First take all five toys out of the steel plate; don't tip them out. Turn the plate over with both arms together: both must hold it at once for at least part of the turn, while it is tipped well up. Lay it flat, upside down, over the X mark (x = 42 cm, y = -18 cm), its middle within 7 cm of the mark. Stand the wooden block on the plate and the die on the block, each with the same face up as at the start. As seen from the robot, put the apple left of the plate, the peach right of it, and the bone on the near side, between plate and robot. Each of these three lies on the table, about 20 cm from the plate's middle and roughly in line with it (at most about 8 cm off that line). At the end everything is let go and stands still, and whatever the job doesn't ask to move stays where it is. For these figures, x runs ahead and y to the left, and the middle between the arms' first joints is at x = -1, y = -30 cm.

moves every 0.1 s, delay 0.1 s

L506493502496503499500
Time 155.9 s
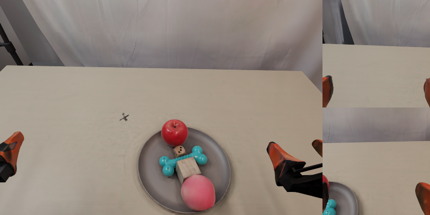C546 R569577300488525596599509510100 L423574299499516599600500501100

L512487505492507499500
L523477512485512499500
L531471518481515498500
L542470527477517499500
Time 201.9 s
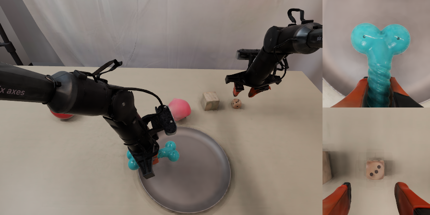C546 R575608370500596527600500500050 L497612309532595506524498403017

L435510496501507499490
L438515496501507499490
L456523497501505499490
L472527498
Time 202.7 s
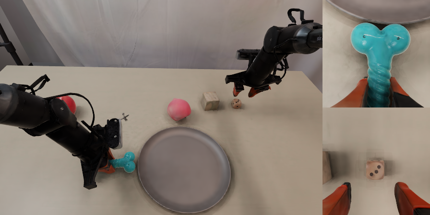C546 R575608370500596527600500500050 L471622308535594504515499401017

L497513499499499501514
L497509498498499501512
L497506497498499501509
L497506497
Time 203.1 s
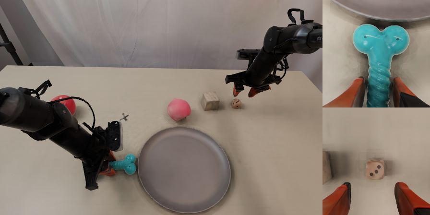C546 R575608370500596527600500500050 L471624308535593506515500401028

L497506497
L497506497
L497506497498499501521
L497505497498499501521
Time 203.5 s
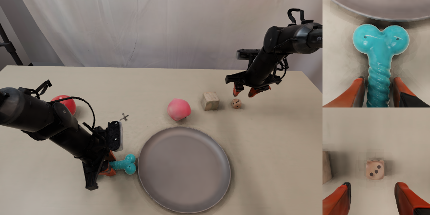C546 R575608370500596527600500500050 L471624308535594505515500401034

L493493497499499501509
L490482497
L492470502496497500500
L496463506492495498500
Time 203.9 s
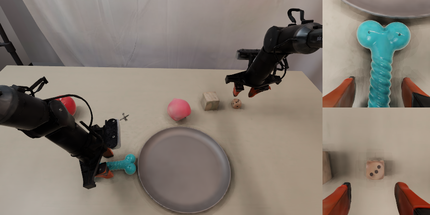C546 R575608370500596527600500500050 L469621308534594506517500401049

L502469511485487496496
L507478512479481494500
L511487513475477493494
L513493513473476492500
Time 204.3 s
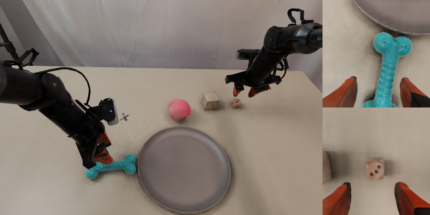C546 R575608370500596527600500500050 L470612313539592497531484406044

L516495515472475492495
L519494517473475491500
L520494519473475491495
L521494519473475491500
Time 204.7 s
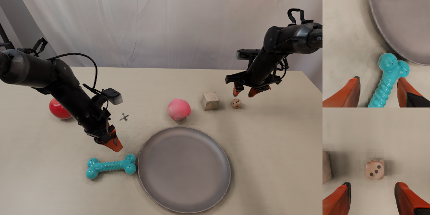C546 R575608370500596527600500500050 L475611319549586483552456427038

L520495518475477491495
L518495516477479492500
L515495512482484493500
L512495509486488495500
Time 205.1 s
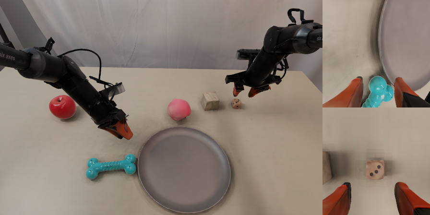C546 R575608370500596527600500500050 L481610326561576477564436457032

L508496505491493496500
L504497502495497498500
L502498500498499498500
L502498500
